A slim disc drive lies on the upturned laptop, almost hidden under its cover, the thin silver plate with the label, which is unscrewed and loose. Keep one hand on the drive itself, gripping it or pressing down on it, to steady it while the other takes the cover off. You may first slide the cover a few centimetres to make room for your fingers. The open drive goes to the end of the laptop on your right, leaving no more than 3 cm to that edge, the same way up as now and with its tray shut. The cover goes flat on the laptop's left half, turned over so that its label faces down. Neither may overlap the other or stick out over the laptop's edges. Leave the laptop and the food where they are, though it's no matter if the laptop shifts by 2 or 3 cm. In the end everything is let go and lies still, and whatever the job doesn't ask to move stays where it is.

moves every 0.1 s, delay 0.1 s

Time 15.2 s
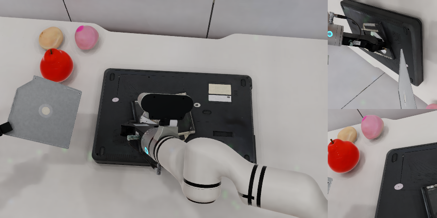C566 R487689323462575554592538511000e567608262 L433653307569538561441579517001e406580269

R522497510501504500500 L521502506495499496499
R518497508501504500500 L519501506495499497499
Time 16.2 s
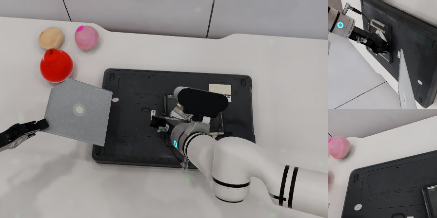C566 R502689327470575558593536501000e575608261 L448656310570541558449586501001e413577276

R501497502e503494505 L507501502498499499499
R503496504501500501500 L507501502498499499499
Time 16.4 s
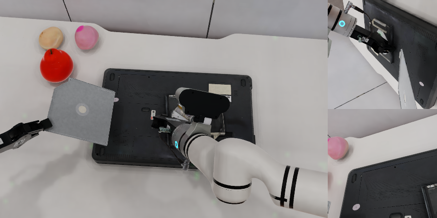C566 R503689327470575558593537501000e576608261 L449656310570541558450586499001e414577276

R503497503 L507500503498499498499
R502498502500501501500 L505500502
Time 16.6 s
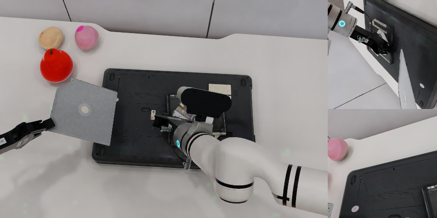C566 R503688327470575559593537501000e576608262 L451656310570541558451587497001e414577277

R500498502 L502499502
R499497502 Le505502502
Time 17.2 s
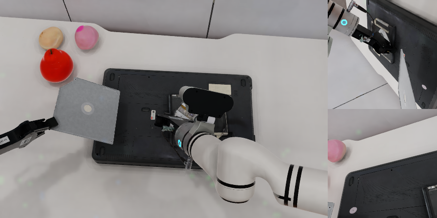C566 R504688327470575559593537500000e576608262 L451656310570541558451587497001e416577278

hold
hold
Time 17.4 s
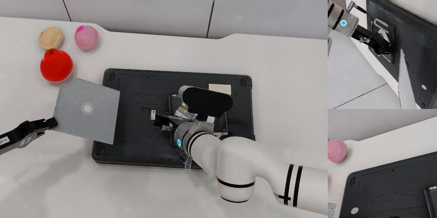C566 R504688328470575559593538500000e576607262 L451656310570541558451587497001e416577278

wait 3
R508500501500502500500 L512503502496499498499
R516500502500504500500 L524507504492497495499
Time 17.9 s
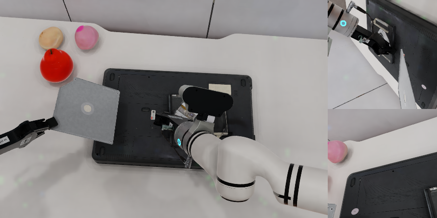C566 R504688328470575559593538499000e577607261 L452657311570542558452588495001e417577278

R525501502500504500500 L533510506491497494499
R529501501500503499500 L534514506491497495499
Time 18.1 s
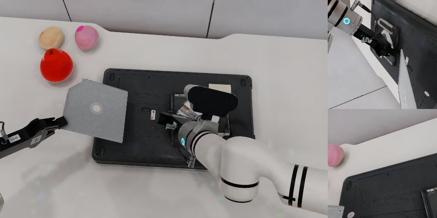C566 R508688328471575560592538497000e580607260 L459659312570542557456589488001e420577280

R524501501 L525511504494498496499
R519501500 L524514502494499496499
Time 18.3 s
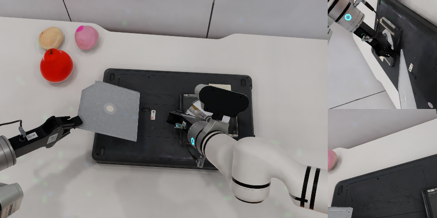C566 R513688329473575560593537496000e583607260 L465661313571543556460590483001e423578281

R517501499500501500500 L526520503492498496499
R515502499 L522516502494498496499
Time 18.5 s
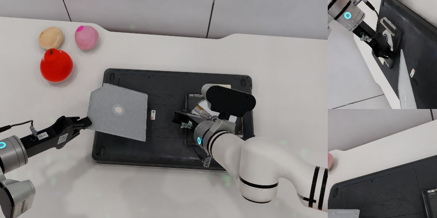C566 R516687329473575561592538495000e585606259 L470665314571544555463590477001e426580282

R506499499 L516518500497499498499
R498495498 L514523500498499499499
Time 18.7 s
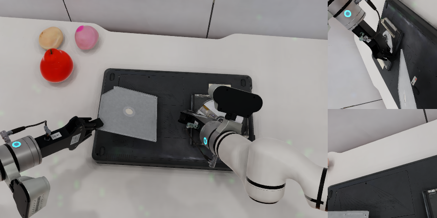C566 R518687329473575561593537495000e586606259 L473667314571543555465590475001e428582282

R497484499 L506526495
R498476500 L496523492e502523491
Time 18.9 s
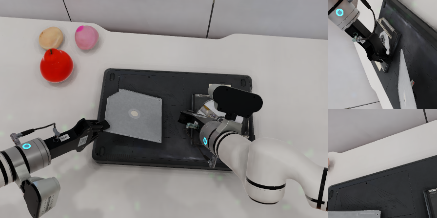C566 R517685328473575560592538494000e587605259 L475672314572543555465590474001e428586281

R500481501 L493516493e501515493
R501493500 L496516494
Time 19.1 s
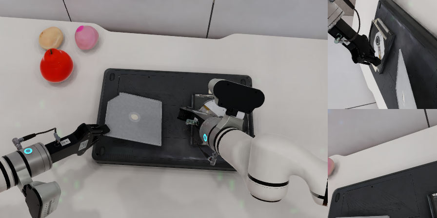C566 R517680328473575561592538495000e588603260 L474675313572543555466590474002e429590279

L496518494
L495520493
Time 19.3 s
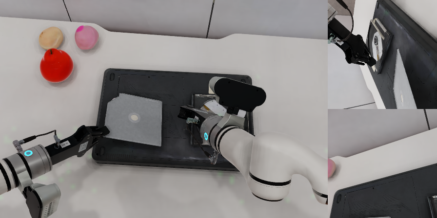C566 R517680328473575561593538495000e588603261 L473677313572542555466591475002e428592278

L495517494
L496514495
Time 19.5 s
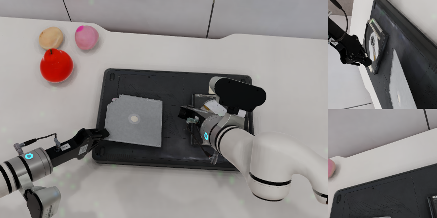C566 R517680328473575561593538495000e588603261 L473679312572542555466591475003e428594276

L497513496
L498513496
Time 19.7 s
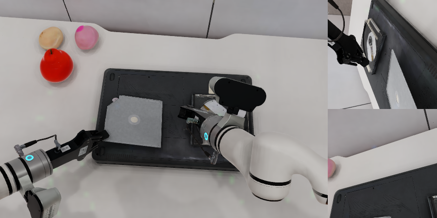C566 R517680328473575561593537495000e588603261 L473680312572542555466591475004e428596275

L498513496
L497513496
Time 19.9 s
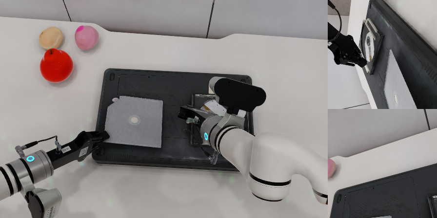C566 R517680328473575561593537495000e588603261 L473682312572542555466591475004e428597275

L497513496
L497511496
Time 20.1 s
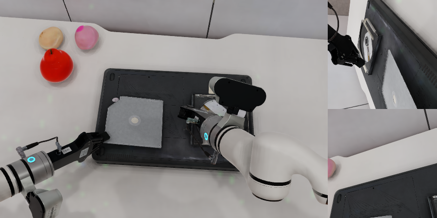C566 R517680328473575561593537495000e588603261 L472683312572542555466591475005e428598274

L498508496
L498506497
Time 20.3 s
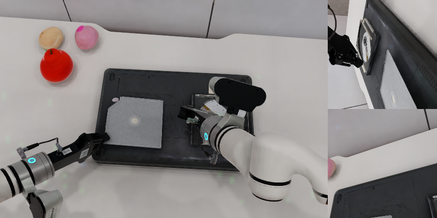C566 R517680328473575561593537495000e588603261 L472684312572542555466591475005e428598273

L498506497
L498506497
L498506497
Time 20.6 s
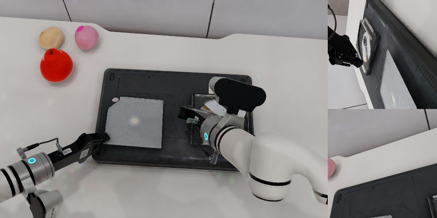C566 R517680328473575561593537495000e588603261 L472684312572543555466591474005e428599273

L498504497
L499503498
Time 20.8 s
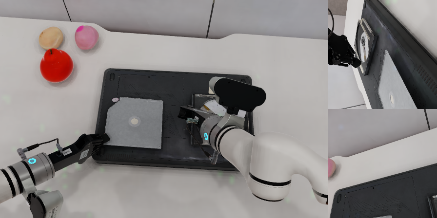C566 R517680328473575561593537495000e588603261 L472685312572543555466590474005e428599273

L499502499
hold
